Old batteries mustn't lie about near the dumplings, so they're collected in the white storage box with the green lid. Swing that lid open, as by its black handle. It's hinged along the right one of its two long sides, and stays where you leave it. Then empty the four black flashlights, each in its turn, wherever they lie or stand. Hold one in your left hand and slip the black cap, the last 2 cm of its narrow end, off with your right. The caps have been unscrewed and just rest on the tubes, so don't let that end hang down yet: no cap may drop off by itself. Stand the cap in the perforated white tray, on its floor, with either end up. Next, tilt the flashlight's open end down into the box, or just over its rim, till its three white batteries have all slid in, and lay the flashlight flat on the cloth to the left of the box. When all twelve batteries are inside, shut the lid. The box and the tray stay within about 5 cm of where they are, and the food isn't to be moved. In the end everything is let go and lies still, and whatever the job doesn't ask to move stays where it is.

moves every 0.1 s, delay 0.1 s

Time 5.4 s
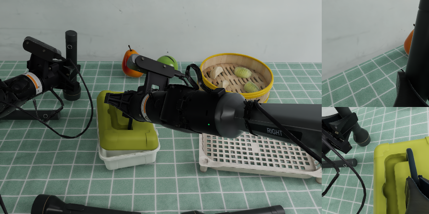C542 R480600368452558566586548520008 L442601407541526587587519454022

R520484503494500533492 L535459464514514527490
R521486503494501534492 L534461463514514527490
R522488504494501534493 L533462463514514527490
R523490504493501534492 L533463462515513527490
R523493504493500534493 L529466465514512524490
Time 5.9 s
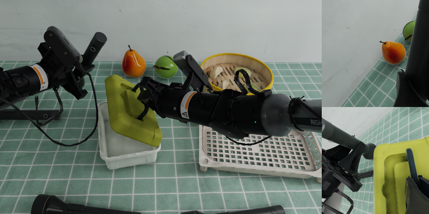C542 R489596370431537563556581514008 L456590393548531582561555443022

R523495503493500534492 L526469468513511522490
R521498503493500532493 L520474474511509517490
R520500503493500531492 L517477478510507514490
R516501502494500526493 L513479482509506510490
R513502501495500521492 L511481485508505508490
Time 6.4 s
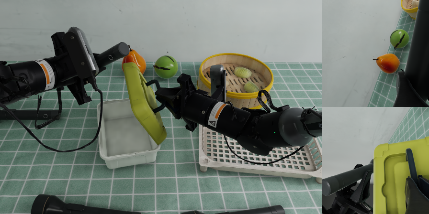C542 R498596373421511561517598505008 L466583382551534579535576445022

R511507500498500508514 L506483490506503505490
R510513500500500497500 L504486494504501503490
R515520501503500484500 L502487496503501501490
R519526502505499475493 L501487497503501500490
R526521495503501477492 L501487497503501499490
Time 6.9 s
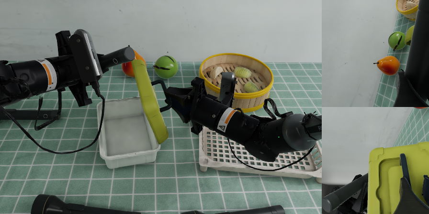C542 R503598375422507562513599504019 L468581379551535579528579446022

R532518489499504482495 L501486497503500499490
R535502492493513484510 L501488498
R534482499491521485510 L501492499
R521453500491524488518 L501496500
R505435496492522492514
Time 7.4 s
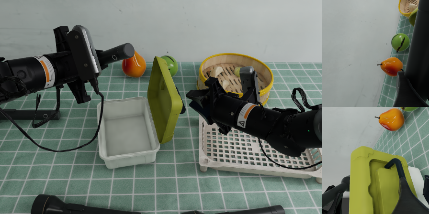C542 R517598374437529572537593495026 L468578379551533579528581448022

R483432486489516496518
R468433480487510499512
R456441474482504502506
R450446470480500504500
R451456470480496506500
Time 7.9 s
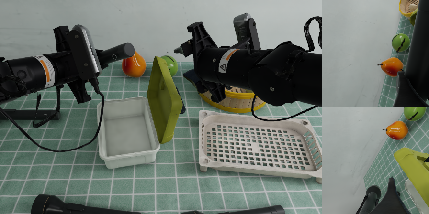C542 R507571370453545576538588472047 L468578379551533579529581448022

R456464471482493506500
R464483481487493504500
R471497490491494502500
R482504496495496500500
R490504498498498499500
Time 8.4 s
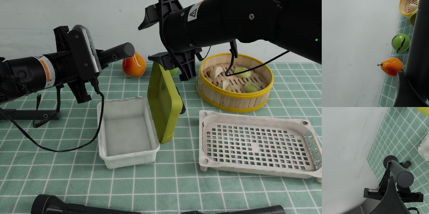C542 R492560362445554563534584457047 L468578379551533579529581448022

R495501497
R496499497
R497498498
R497499498
R498499499
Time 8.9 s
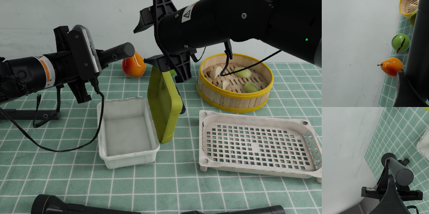C542 R490560362444556562534583456047 L468578379551533579529581448022

hold
hold
hold
R493505505500499501500
R486509510
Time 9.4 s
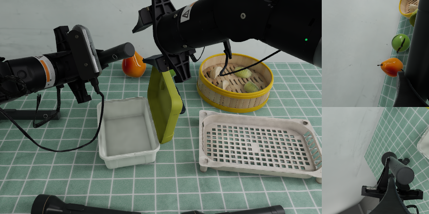C542 R490560362444556562535583457047 L468578379551533579529581448022

R481512513500498501500
R480512513
R483509510
R486505508
R491501505501499503460
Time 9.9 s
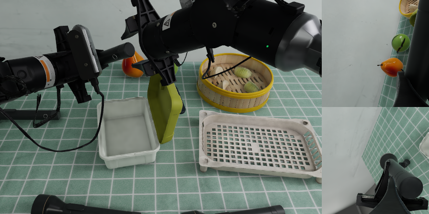C542 R484566366444557560537582456047 L468578379551533579529581448022

R494498503501500503460
R497496501501500503467
R498500500500500502474
R498500500499500502474
R498499500499500502474
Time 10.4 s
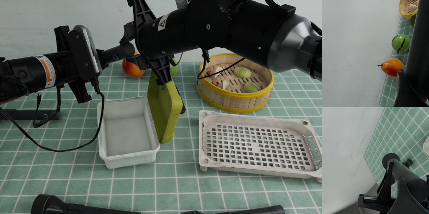C542 R483566367443555561536583458027 L468578379551533579528581448022

R501498498
R504496497
R508493494
R512491492
R515489490
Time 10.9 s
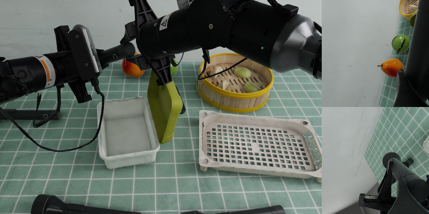C542 R483566367442555560534583457027 L468578379552532579528581448022

R516488489
R512491491 L499502500
R508494494 L499502500
R506497497 L499502500
R505498498 L499502500
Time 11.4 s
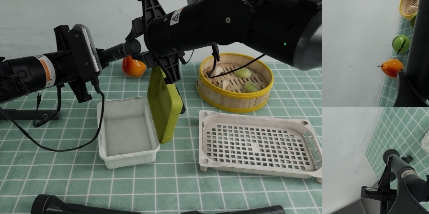C542 R486563364442554560534584457027 L468578379552532579529581448022

R505498499 L499502500
R505498499
R505498499 L499502500
R503499499
hold
hold
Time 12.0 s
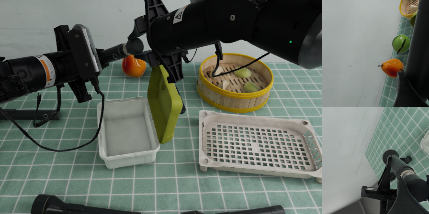C542 R487562363442555560534584457027 L468578379552532579529581449022

hold
hold
R511504498500499495490 L498505500500500503490
R523507496500497491490 L497509500500500506490
R539521498499493482490 L496514500500499509490
R549534500498490475490 L495517499499499512490
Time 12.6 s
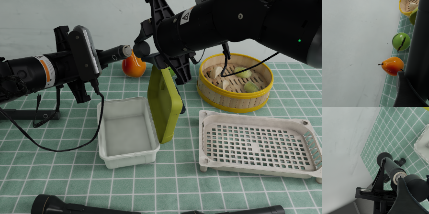C542 R492564363444559559541581458027 L467579379550533580526582449022

R554547502496487470490 L495520499499500514490
R556554502495485469490 L495522499499500515490
R554558502494483469490 L495523499499500516490
R552563502493481469490 L495525499499500517490
R548568501492480470490 L495525499498500517490
